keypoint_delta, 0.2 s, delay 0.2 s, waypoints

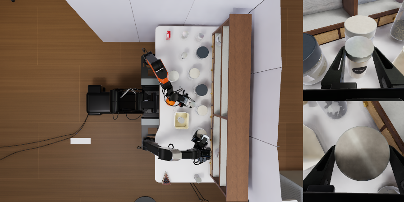R 373 1868 -288, 35 72 60, 86 1 -50, 77. L 305 1878 -71, 88 22 -41, -42 1 -91, 43. Camera 2001, 1 100 -3, 100 -1 0

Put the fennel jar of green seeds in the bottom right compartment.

R489492505542500489505498481 L501487502507499515494500488
